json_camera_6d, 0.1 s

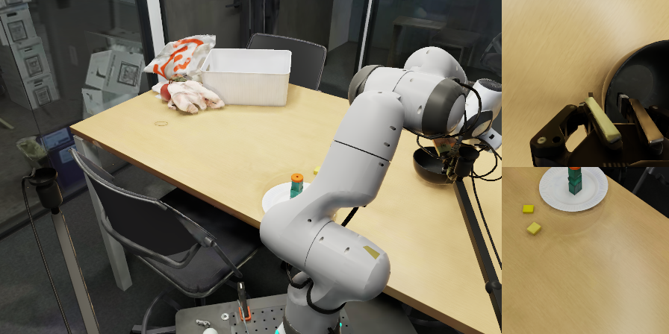R 630 28 1313, 1 70 71, 4 -71 70, 40. Camera 842, -1 -82 -57
{"arm": {"position": [0.630, 0.028, 1.313], "rotation": [-0.999, -0.021, 0.031, 0.037, -0.714, 0.700], "gripper": 0.040}}

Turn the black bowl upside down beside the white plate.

{"arm": {"position": [0.630, 0.030, 1.313], "rotation": [-1.000, -0.011, 0.027, 0.026, -0.716, 0.697], "gripper": 0.040}}
